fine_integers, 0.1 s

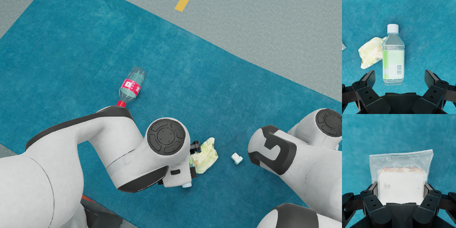R 460 -273 45, -1 -1 -100, -100 2 1, 71. L 303 23 142, 13 0 -99, -58 81 -8, 85. Camera 127 -49 1023, 30 14 -94, 43 -91 0
46025,-27345,4550,21926,-22341,-13,7091,30305,2339,14152,-9315,28725,-624,8495

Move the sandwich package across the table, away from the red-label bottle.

46193,-27552,4034,22052,-22361,103,7100,31147,898,12964,-9174,28762,-819,8500
